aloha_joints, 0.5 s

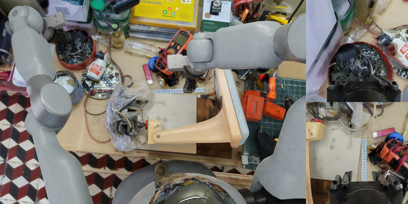R joints -111 -69 50 109 89 -24 -19, 399 -152 137, 1 9 -100, 98 -21 0, 49. L joints 164 82 -76 -3 -62 -7 72, 676 203 36, 2 -31 -95, -100 -7 0, 12. Camera 122 35 1234, 22 -6 -97, -26 -97 0
[2.869, 1.437, -1.327, -0.045, -1.086, -0.128, 1.260, 0.12, -1.944, -1.197, 0.880, 1.903, 1.548, -0.420, -0.336, 0.49]

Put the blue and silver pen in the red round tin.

[2.850, 1.421, -1.324, -0.090, -1.085, -0.119, 1.246, 0.34, -1.944, -1.197, 0.880, 1.903, 1.548, -0.420, -0.336, 0.50]
